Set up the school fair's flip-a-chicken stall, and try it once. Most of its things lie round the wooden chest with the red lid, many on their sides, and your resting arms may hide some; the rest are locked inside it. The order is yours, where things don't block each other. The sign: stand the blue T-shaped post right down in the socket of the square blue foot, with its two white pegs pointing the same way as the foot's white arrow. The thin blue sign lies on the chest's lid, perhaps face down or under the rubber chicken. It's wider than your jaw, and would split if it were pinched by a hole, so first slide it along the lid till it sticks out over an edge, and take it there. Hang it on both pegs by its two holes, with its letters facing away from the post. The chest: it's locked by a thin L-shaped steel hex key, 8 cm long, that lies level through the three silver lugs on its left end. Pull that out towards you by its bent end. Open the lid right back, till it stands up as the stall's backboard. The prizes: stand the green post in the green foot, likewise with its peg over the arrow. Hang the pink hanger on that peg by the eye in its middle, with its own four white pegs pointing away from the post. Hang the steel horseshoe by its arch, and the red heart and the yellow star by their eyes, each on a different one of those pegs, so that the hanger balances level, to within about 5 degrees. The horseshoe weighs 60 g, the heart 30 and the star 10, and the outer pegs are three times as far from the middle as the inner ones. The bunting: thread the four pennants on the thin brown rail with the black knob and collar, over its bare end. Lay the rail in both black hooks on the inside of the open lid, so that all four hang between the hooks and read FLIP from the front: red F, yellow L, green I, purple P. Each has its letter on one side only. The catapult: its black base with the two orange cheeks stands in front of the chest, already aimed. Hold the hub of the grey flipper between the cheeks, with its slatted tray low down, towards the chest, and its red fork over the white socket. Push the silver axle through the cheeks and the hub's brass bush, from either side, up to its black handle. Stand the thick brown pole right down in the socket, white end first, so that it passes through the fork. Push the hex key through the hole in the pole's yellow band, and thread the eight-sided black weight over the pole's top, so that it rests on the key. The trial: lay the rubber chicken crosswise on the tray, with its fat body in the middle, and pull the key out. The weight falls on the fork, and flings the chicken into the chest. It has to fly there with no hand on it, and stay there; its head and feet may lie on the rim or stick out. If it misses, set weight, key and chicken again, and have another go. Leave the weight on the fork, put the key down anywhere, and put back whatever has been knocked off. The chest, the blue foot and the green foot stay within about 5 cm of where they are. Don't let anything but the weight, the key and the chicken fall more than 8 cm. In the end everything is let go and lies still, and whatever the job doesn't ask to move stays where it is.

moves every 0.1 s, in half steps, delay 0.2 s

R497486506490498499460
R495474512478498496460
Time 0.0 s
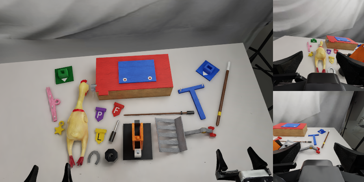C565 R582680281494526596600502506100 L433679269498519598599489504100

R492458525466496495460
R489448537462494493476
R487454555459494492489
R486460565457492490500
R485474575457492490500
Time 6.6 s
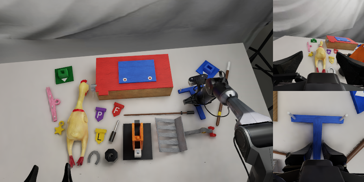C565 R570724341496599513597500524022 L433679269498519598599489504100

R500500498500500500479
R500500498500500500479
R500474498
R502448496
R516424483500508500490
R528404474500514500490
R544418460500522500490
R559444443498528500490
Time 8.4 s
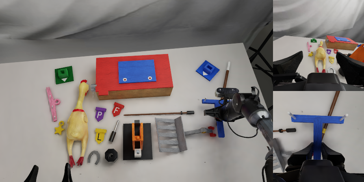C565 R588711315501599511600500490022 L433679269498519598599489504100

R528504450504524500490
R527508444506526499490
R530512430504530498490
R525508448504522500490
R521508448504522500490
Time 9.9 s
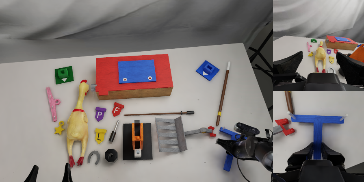C565 R597720286506599512591500458022 L433679269498519598599489504100

R504516498
R504518498
R504516498
R504510498
R504504498
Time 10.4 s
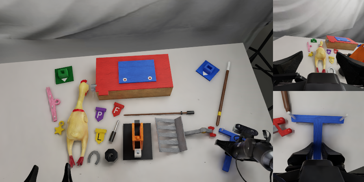C565 R597723286505599512591500458022 L433679269498519598599489504100

R504502498
R504502498
R504502498
R502502498
R502502498
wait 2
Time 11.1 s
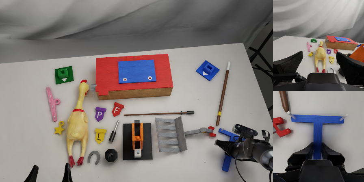C565 R597724286506599512590500457022 L433679269498519598599489504100

hold
hold
R502502500498502500514
R502500500498500500514
R502500500500500500512
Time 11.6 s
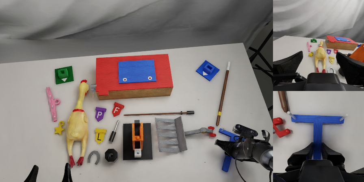C565 R597724286506599512590500456023 L433679269498519598599489504100

hold
hold
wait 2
R498478500
R498456498
R498440496490500503507
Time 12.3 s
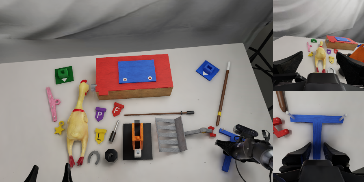C565 R597724286506599512590500456035 L433679269498519598599489504100

R500434496479502508507
R500450498469502513500
R500468500462502517500
R498484500460500521500
R496490500458498522500
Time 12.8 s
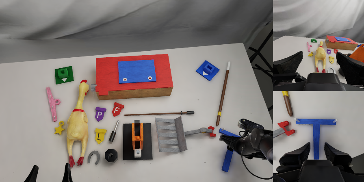C565 R598714287502600499589498455041 L433679269498519598599489504100

R494492497466498521500
R492492497472498518500
R492492495483500513500
R494492495491500507500
R494494495496500504500
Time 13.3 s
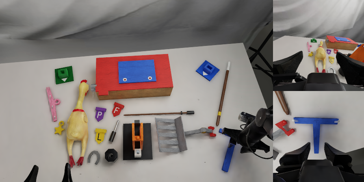C565 R599713288490597478590499456041 L433679269498519598599489504100

R494496497
R494496497
R494494497
R494496497
R494496497
R494496497
R494494497
R494494497
R494496497
R496496500
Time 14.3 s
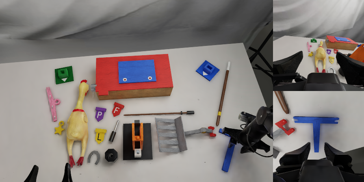C565 R599713288490597477590499456041 L433679269498519598599489504100

R496496500
R491514493
R489530489498498504500
R489530491
R489532491
R490528495
R491528491
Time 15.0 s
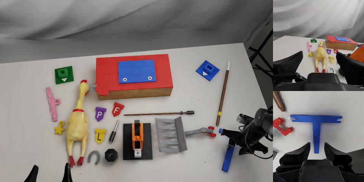C565 R598717287489596476590500456041 L433679269498519598599489504100

R493524493
R492518495
R492516495
R492518495
R492520495
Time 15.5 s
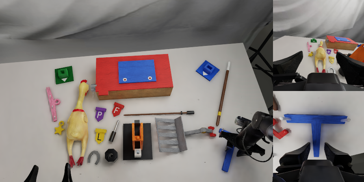C565 R598721286489596476590500456041 L433679269498519598599489504100

R492518495
R492510495
R492506495
R492504495
R492504497
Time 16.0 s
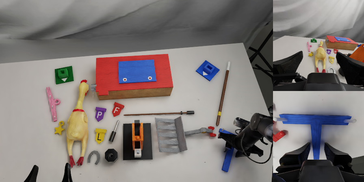C565 R597723285488596476590500456041 L433679269498519598599489504100

R492502497
R494502497
R494502495
R494502495
R494502495
R494502495
R494502495
R494502497
R496502500
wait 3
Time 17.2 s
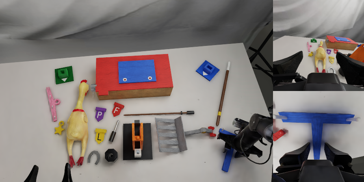C565 R597724285488596476590500456041 L433679269498519598599489504100

R498500500500500500460
R498500500500500500460
R500500500500500500474
R500500500500500500479
R500500500500500500479
R500500500500500500479
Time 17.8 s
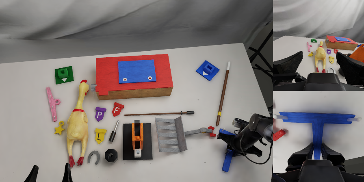C565 R596724285488596476590500456021 L433679269498519598599489504100

R500476500
R500452502
R496430520510500501490
R495416540520500502490
R492428564532498503490
R489442577540498503490
R491462561532498503490
R494462570534498501490
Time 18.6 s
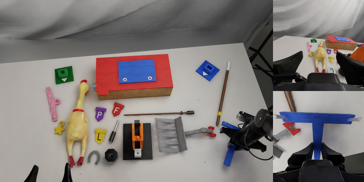C565 R595712292486598488590507457021 L433679269498519598599489504100

R495458584540498499490
R498460574536498499490
R497456578540498497490
R497450584542496498490
R497454576538498497490
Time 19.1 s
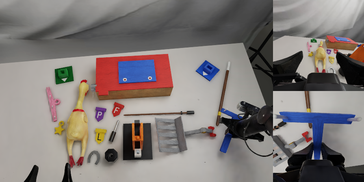C565 R593708303485599507590517460021 L433679269498519598599489504100

R499444584542498498490
R500436594546498498490
R501424608553498495490
R500418612555498495490
R502414615557500493490
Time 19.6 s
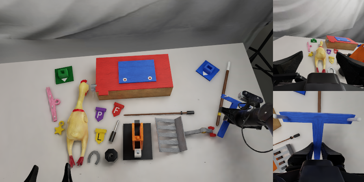C565 R592701319485594532591526467021 L433679269498519598599489504100

R504412615557500491490
R508412615555502489490
R512414615553504487490
R515424608549506486490
R517432602545508486490
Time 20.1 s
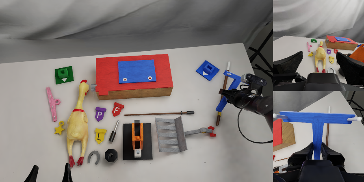C565 R592688340489578562592531478022 L433679269498519598599489504100

R517442586537508487490
R521448584533510485490
R522452588534514483490
R523458582531514485490
R521462586532516483490
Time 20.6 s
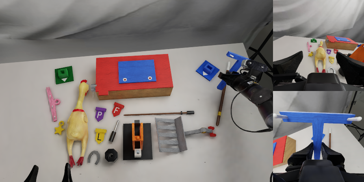C565 R595682357499562578594527479022 L433679269498519598599489504100

R516466590532516481490
R513468581530514482490
R509476583530518480490
R507482587530522477490
R506482571526520480490
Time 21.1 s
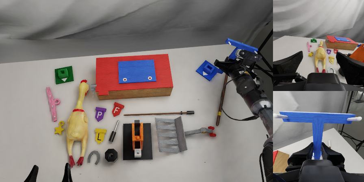C565 R597681374513548587595520475022 L433679269498519598599489504100

R505492561522524478490
R501500556520530476490
R498504546516538473490
R493508532514542475490
R483498509510546481490
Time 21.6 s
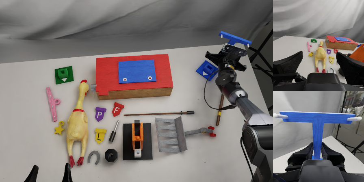C565 R596687387535534587591508460022 L433679269498519598599489504100

R477488492507548485490
R477482482505542492490
R480480478504532496490
R484482481504522500490
R495480488504516500490
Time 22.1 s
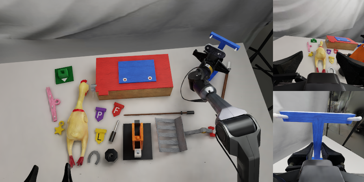C565 R589691386560528575578500437022 L433679269498519598599489504100

R500486496504510500490
R502490502504506498490
R502494504
R502494504
R502492504506500499490
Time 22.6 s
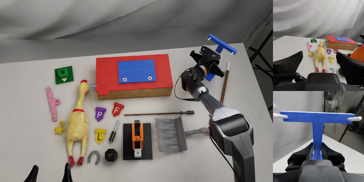C565 R589693384566529570573499432022 L433679269498519598599489504100

R502486504506500499490
R499484506506500499490
R500482504506500499490
R500482504506500499490
R499480506506500499490
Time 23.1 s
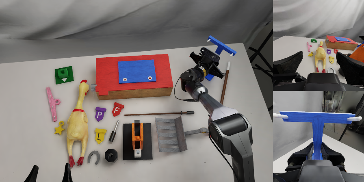C565 R589695383566529569573499431022 L433679269498519598599489504100

R501478506506500499490
R502478504506500499490
R500478504506500499490
R499478506506498499490
R499478506506500499490
R500478504506500499490
R499478506506498499490
R499478506506500499490
R502484504506500497490
R502490504508500497490
R504492504508500497490
R506496505508500495490
R506498505506500495490
R504492504506500497490
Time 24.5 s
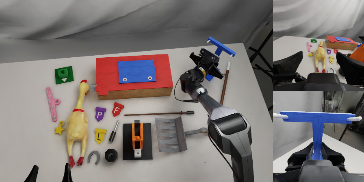C565 R589696384566528570573499431022 L433679269498519598599489504100

R504486502506500497490
R504482502506500497490
R504480504506500497490
R504478504506500499490
R504480504506500499490
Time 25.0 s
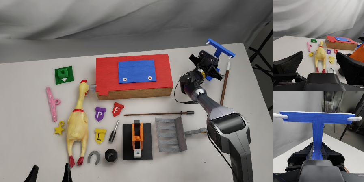C565 R589698383566527570573499432022 L433679269498519598599489504100

R504480504506500499490
R504480504506500499490
R504480504506500499490
R504480504506500499490
R504482504
R504482502
R504482502
R504482502
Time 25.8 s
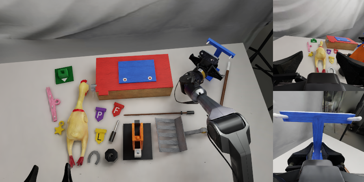C565 R589698384566526570573499432022 L433679269498519598599489504100

R504482502
R504482502
R504484502
R504486502
R502488502
R502490500
R502490502
R502490502
R502490502
R502490502
R502490502
R502492502
R500494502
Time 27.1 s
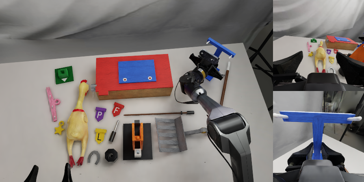C565 R589697384566525570573499432022 L433679269498519598599489504100

R500496502
R500496500
R500496502
R500496502
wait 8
R500508500
R502518500
R502524500
R502534500
R502534500
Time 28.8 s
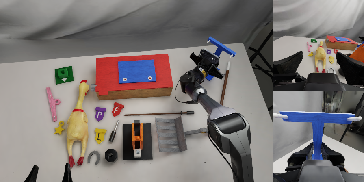C565 R589696384566524571573501432022 L433679269498519598599489504100

R500538500
R500536500
R500534500
R500540498
R500544498
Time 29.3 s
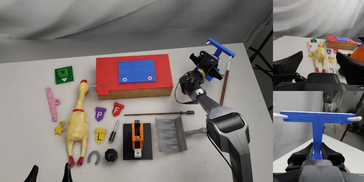C565 R590698385566523571573501431022 L433679269498519598599489504100

R500548498
R498548498494500499490
R498546498494500501490
R498548496492498501490
R496548496492498501490
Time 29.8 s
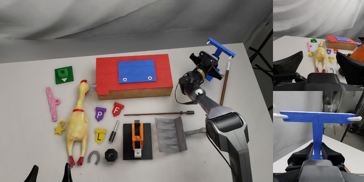C565 R590698385567521571572502431022 L433679269498519598599489504100

R496548496492498501490
R498548496492498501490
R499548494490498503490
R497548494490498503490
R499548494490498503490
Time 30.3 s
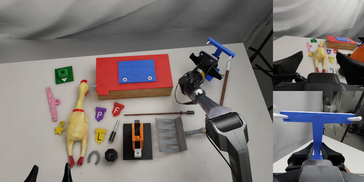C565 R590698385567520571573502431022 L433679269498519598599489504100

R499548494490500503490
R499548494490498503490
R499548494490498503490
R499548494490500503490
R500500500500500500490
hold
R500506500
R500506500
R500506500
R500502500
R500500500
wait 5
R498490500
R498480500
R498472498
R498470498
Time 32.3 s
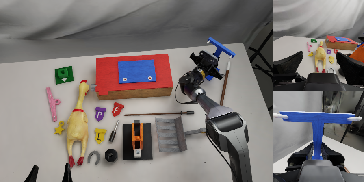C565 R590696385567520571572502431022 L433679269498519598599489504100

R497482494494498501490
R495492492490498503490
R495504494490498503490
R494512495492496503490
R494516497494496501490
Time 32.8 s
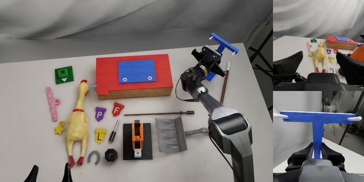C565 R590690384568522570572502430022 L433679269498519598599489504100

R494516499496496502490
R494514499
R494514499
R494514499
R494514499
R494514499
R496512500
R496508500
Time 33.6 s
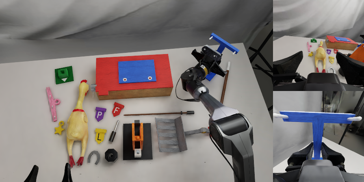C565 R590691384567523571572501431022 L433679269498519598599489504100

R498504500
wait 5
R498508500
R498514500
R498518500
R498518500
R498522500
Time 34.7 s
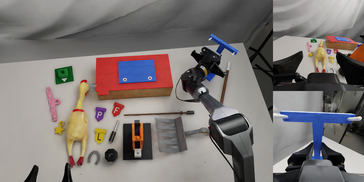C565 R590692384566524571573501431022 L433679269498519598599489504100

R498528502
R498526502
R498522502
R498516502
R498512502
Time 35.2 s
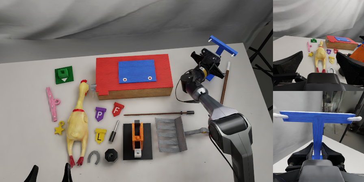C565 R590694384566524571573502431022 L433679269498519598599489504100

R498512500
R498512502
R498512502
R498512502
R498512502
R496512502
R498512502
R498510502
R498510502
R498510502
R496520502
R496528502496500496490
R496532500
R496528500
R498522502
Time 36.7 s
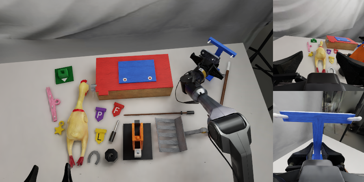C565 R590698384566525570573500431022 L433679269498519598599489504100

R500526502
R500522500
R502518500
R504514502
R504512502
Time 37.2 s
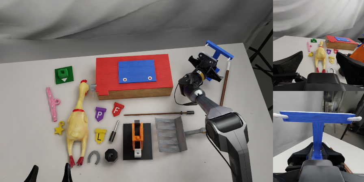C565 R589702384566526571573499432022 L433679269498519598599489504100

R504516502
R504516502
R504510502
R504506502
R506506501
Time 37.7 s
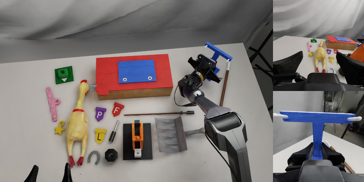C565 R589704384566525571573499432022 L433679269498519598599489504100

R506506501
R506506501
R504506500
R506506501
R504506500
R504506500
R504506500
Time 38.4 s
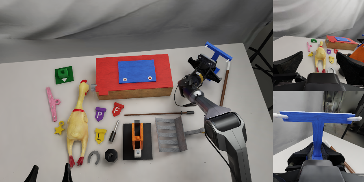C565 R589704384566525571573500432022 L433679269498519598599489504100

R504506500
R504506500
R504504500
R504504498
R504504498
R502504498
R502492498500500502490
R502478498
R502468498
R502456498
R500446498
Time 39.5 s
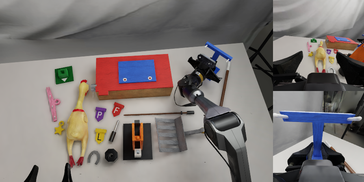C565 R589704384567524571573499432022 L433679269498519598599489504100

R500442498
R498444498
R498446498
R498458498
R496468500
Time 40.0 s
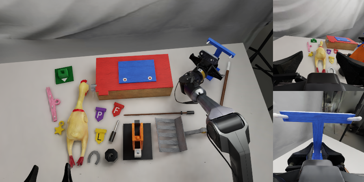C565 R589696384567524570573499431022 L433679269498519598599489504100

R498478500
R496480502
R496480502
R496480502
R496480502
R496480502
R496480502
R496482502
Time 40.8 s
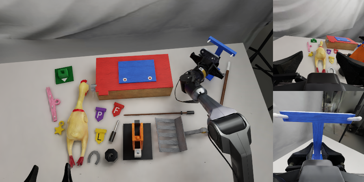C565 R590695384567525570572499431022 L433679269498519598599489504100

R498486502
R498494500
hold
hold
R500506502
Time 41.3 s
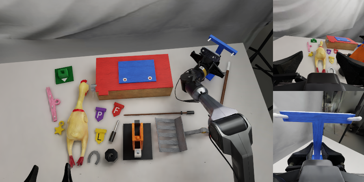C565 R589693384566525571573500431022 L433679269498519598599489504100

R502514502
R504518502
R504520502
R506526503
R506532503
R506534503
R504530500
R504524500
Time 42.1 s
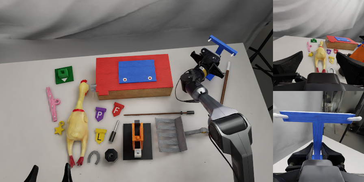C565 R590694384566525571573501431022 L433679269498519598599489504100

R504520500
R504520500
R504520498
R502518498
R502518500
R502518498
R502518498
R502518498
R502518498
R502518498
R502516500
R502512500
